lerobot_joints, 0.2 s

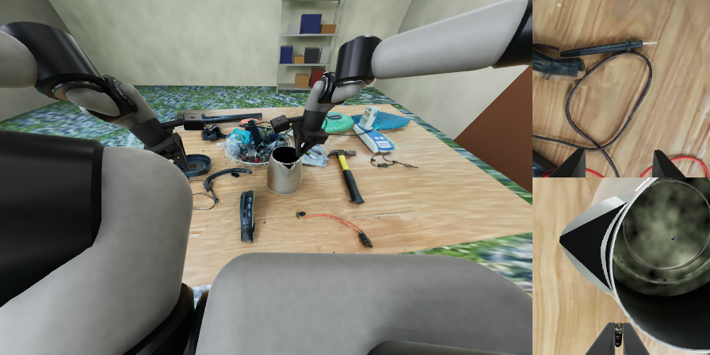R joints -104 40 -86 -103 36 33 -63, 445 -37 169, -2 16 -99, 97 22 2, 3. L joints -37 126 -19 -144 56 31 -57, 369 292 184, 11 -23 -97, -91 -42 0, 30. Torso joints 334. Base. Camera 64 59 449, 70 2 -71, 2 -100 -1
{"right_j1.pos": -103.6, "right_j2.pos": 39.9, "right_j3.pos": -86.3, "right_j4.pos": -103.3, "right_j5.pos": 35.8, "right_j6.pos": 33.1, "right_j7.pos": -62.9, "right_grip.pos": 4, "left_j1.pos": -37.4, "left_j2.pos": 126.4, "left_j3.pos": -18.7, "left_j4.pos": -144.1, "left_j5.pos": 55.6, "left_j6.pos": 30.8, "left_j7.pos": -56.6, "left_grip.pos": 33, "t1.pos": 333.9, "forward.pos": 0.0, "left.pos": 0.0, "turn_left.pos": 0.0}

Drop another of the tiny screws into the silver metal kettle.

{"right_j1.pos": -100.7, "right_j2.pos": 33.2, "right_j3.pos": -83.5, "right_j4.pos": -95.3, "right_j5.pos": 33.5, "right_j6.pos": 31.7, "right_j7.pos": -65.2, "right_grip.pos": 0, "left_j1.pos": -37.4, "left_j2.pos": 126.4, "left_j3.pos": -18.7, "left_j4.pos": -144.1, "left_j5.pos": 55.6, "left_j6.pos": 30.8, "left_j7.pos": -56.6, "left_grip.pos": 33, "t1.pos": 333.9, "forward.pos": 0.0, "left.pos": 0.0, "turn_left.pos": 0.0}
